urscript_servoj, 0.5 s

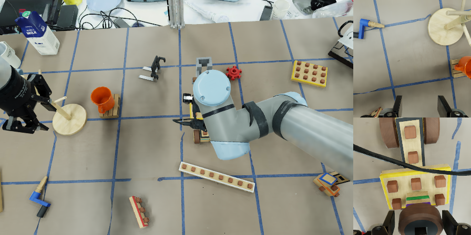R joints 109 -72 114 -154 -99 203, 548 -86 113, 38 -3 -92, 10 99 1, 63. L joints -78 -77 -106 -86 90 -68, 417 322 309, 0 0 -100, 99 -17 0, 49. Camera 177 -20 802, 42 4 -91, -2 -100 -5
servoj([1.9006, -1.2630, 1.9891, -2.6866, -1.7299, 3.5395]) # right
rq_move(71) # right
servoj([-1.3651, -1.3467, -1.8484, -1.5043, 1.5642, -1.1924]) # left
rq_move(112) # left

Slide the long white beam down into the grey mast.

servoj([1.9107, -1.3345, 1.9780, -2.6031, -1.7336, 3.5490]) # right
